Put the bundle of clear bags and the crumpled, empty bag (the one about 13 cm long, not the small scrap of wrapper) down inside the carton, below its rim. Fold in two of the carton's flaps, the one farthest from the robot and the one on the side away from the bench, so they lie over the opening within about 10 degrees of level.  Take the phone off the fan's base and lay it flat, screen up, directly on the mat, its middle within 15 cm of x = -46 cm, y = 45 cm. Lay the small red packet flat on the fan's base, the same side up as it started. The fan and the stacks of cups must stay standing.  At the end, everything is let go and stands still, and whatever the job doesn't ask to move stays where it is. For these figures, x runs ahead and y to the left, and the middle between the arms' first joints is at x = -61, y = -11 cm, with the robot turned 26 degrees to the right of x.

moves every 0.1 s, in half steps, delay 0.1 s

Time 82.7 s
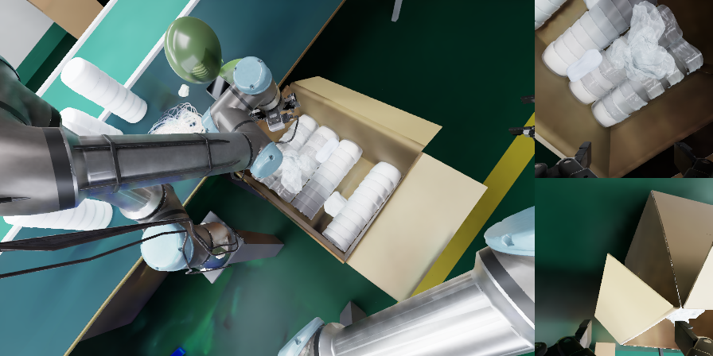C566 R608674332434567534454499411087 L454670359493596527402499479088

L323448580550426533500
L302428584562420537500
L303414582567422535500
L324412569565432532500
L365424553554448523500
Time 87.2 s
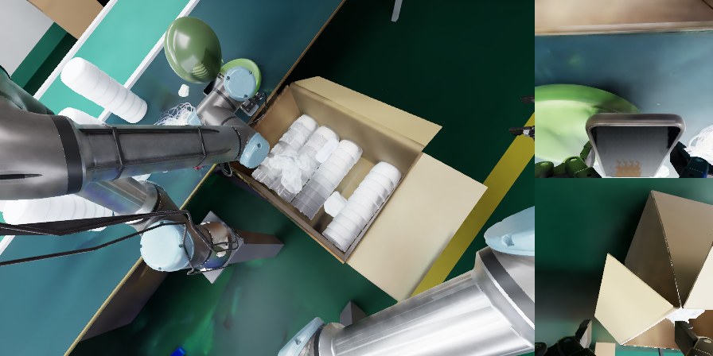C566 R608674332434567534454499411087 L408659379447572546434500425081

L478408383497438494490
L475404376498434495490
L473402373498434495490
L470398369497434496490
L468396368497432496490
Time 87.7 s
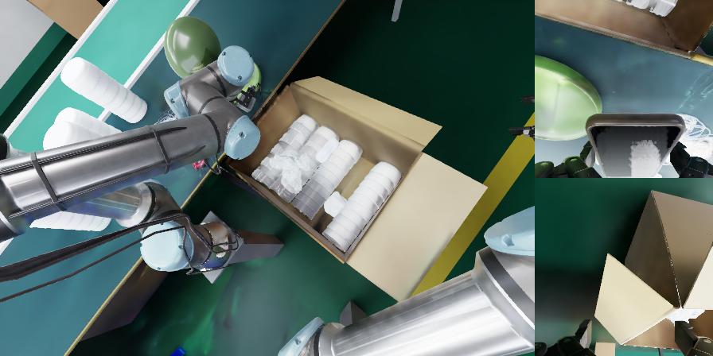C566 R608674332434567534454499411087 L405646362438574526462500408081

L466394364499432497490
L463390360499432497490
L463394365501436498490
L463398369501440498490
L468410386500450500490
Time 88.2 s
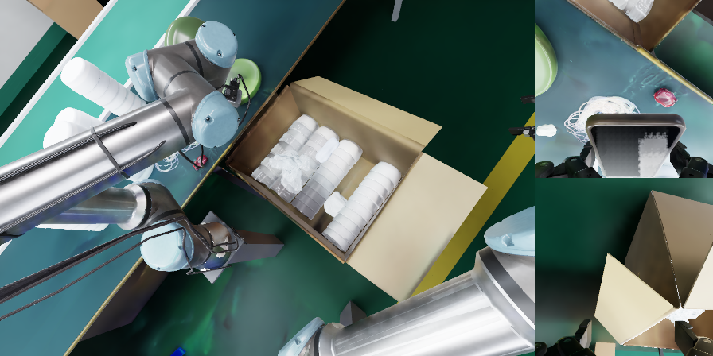C566 R608674332434567534454499411087 L399630342435576503496500400081

L470422401500456500490
L479446431500470500490
L488466456500480500490
L493480476500490500490
L497490489
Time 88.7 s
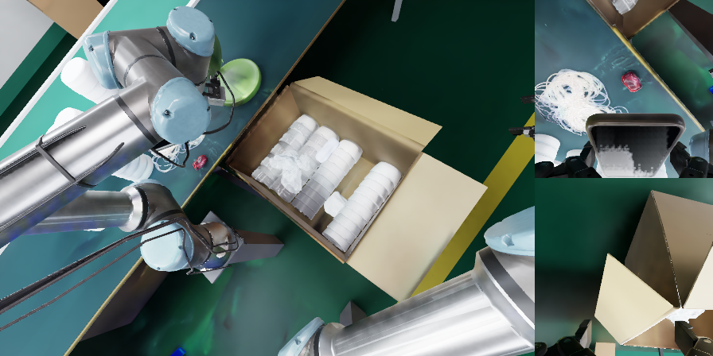C566 R608674332434567534454499411087 L395620329436576489516500401081

L498496495
hold
hold
L491508500500496500490
L462528499499488502490
L417560493501476503490
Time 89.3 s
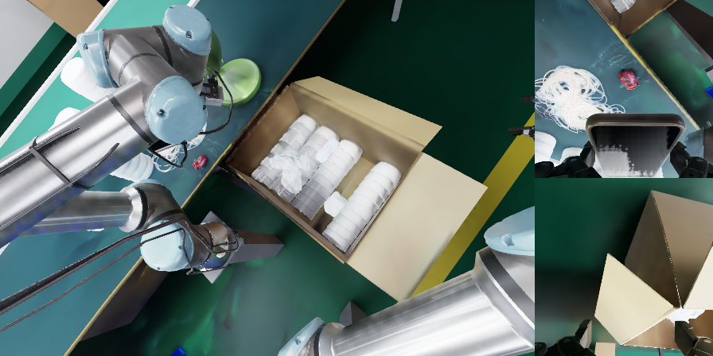C566 R608674332434567534454499411087 L395619328436576488518500402081

L366596478500464504490
L318628453499450506490
L279652420496440507490
L320624425497452505490
L310630394496448507490
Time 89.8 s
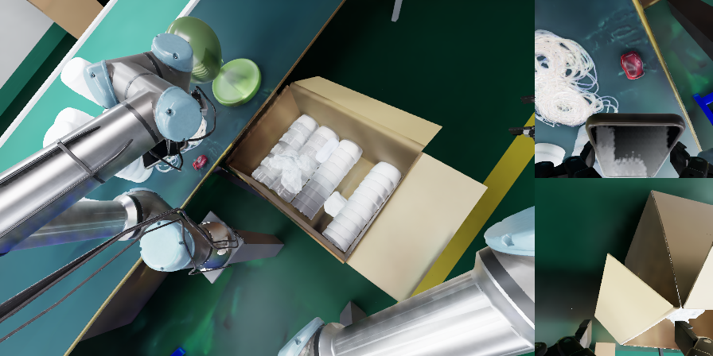C566 R608674332434567534454499411087 L374633323438574475538500407081

L314630362496444507490
L353602381497456505490
L356604356495452504490
L372596344495454504490
L386590343495456504490
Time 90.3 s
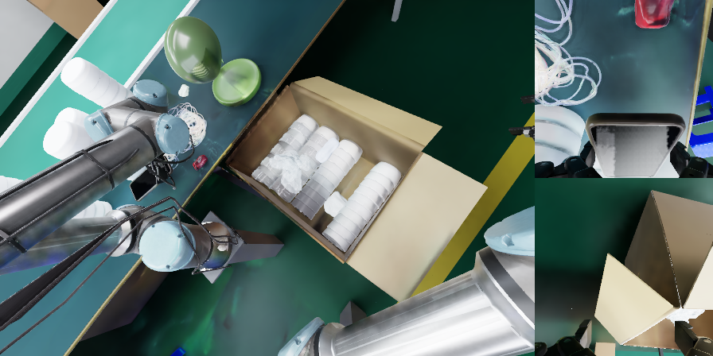C566 R608674332434567534454499411087 L349650306445572458560500420081

L413572364496464503490
L442550403496476503490
L467530440497486501490
L482516467499494502490
L491508483
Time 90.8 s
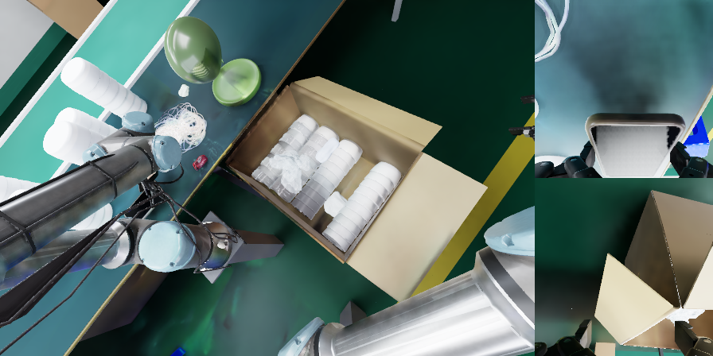C566 R608674332434567534454499411087 L337660289452571449573500431081

L496504491
L498502495
hold
hold
hold
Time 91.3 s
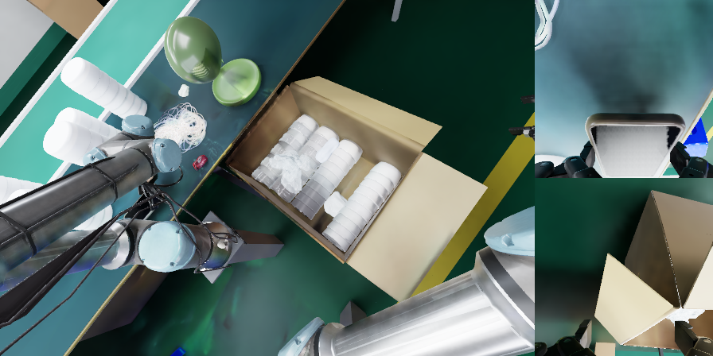C566 R608674332434567534454499411087 L336661287452570448574500432081

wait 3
L499512502
L499524502
L499526502
L498534499
L499540497
L499534497
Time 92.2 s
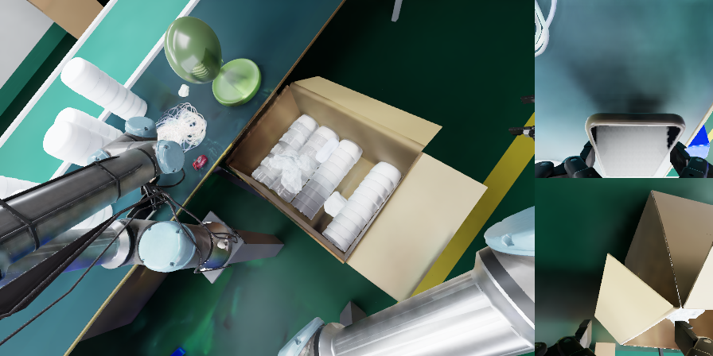C566 R608674332434567534454499411087 L336664287452571448573501432081

L499532497
L499528497
L499522497
L499518497
L501512498498500499514
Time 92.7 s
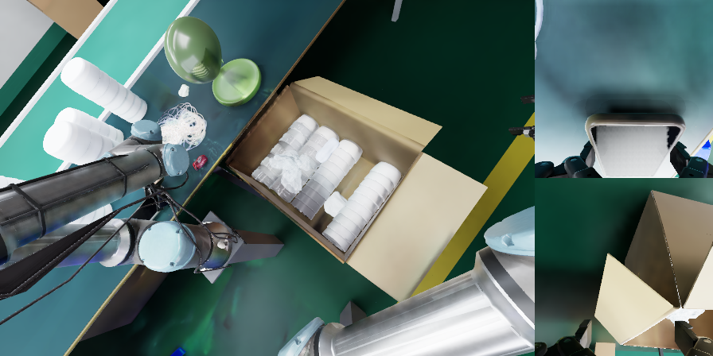C566 R608674332434567534454499411087 L336668287452571448573501432081

L500508500498500499507
L500504500498500499507
L501502498498498499507
L498502499500498500507
L500500500
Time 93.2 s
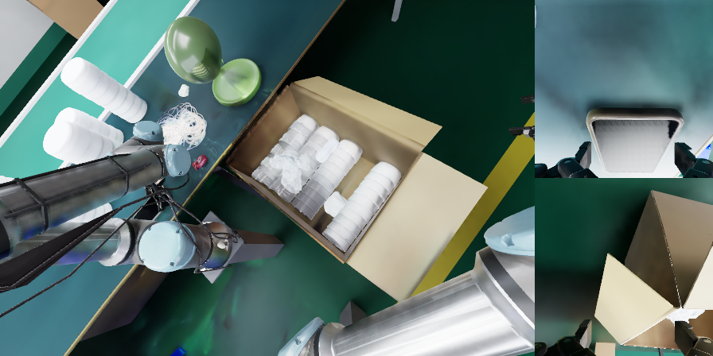C566 R608674332434567534454499411087 L336669287452570448573500432088

L503490504
L506480506
L512464511
L518452517
L522448522501502498472
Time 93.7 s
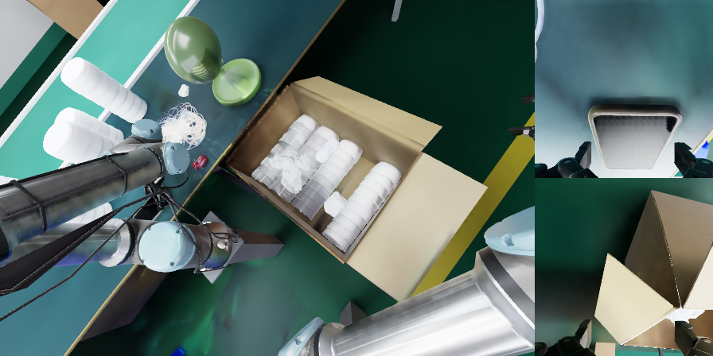C566 R608674332434567534454499411087 L336667287452570448574500433088

L525448525502504497472
L521460521502504497472
L515472515
L510484508501502498481
L504492505
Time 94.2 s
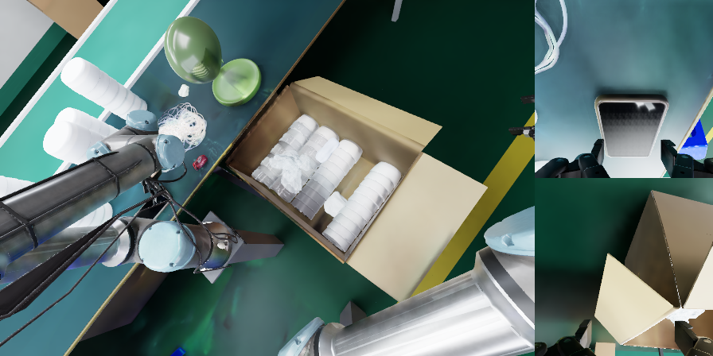C566 R608674332434567534454499411087 L339661290452571449573500432062

L503496502
hold
hold
hold
L539496549509500496500
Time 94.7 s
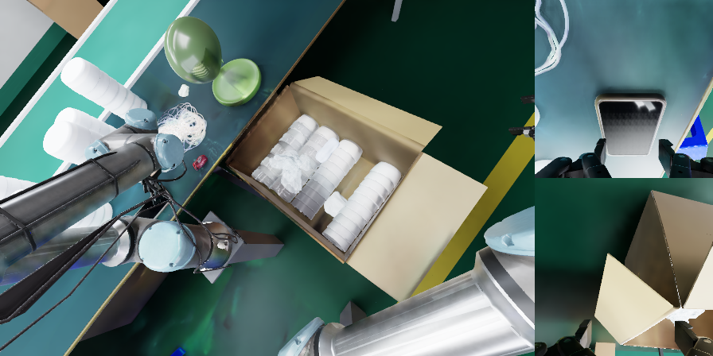C566 R608674332434567534454499411087 L340660291452572449573499431060

L642484648525498484500
L639484644525498484500
L741468708532498472500
L698474658524498477500
L713468648522498473500
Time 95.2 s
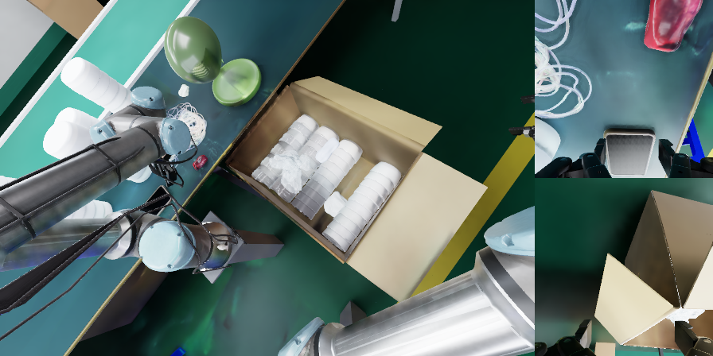C566 R608674332434567534454499411087 L357658309458580457573502432060

L655476600515500481500
L606484564510500487500
L560492536506500494500
L530496517
L514500508
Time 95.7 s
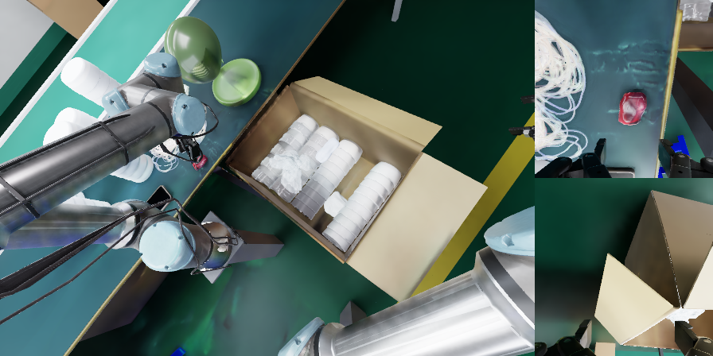C566 R608674332434567534454499411087 L379654323466586463573500432060

L505502503
L502502501
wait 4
L501512503498506499500
L504522505498512499500
L508532507500518500500
